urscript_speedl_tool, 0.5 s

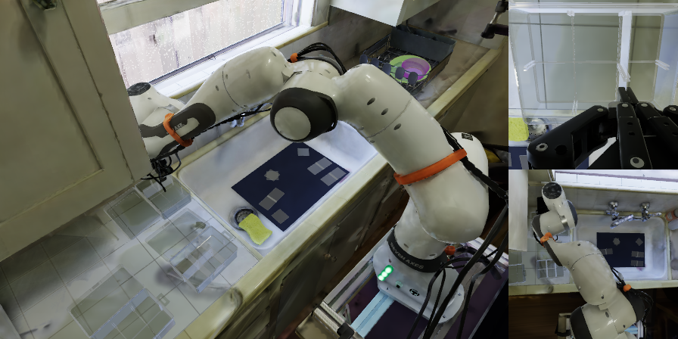R -304 800 723, -1 100 1, -72 -2 70, 1. Camera 868, 0 73 69, 100 0 0

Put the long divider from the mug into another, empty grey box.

speedl(in_tool([0.000, 0.002, 0.022, 0.00, 0.00, 0.00]), a=5)
rq_move(254)
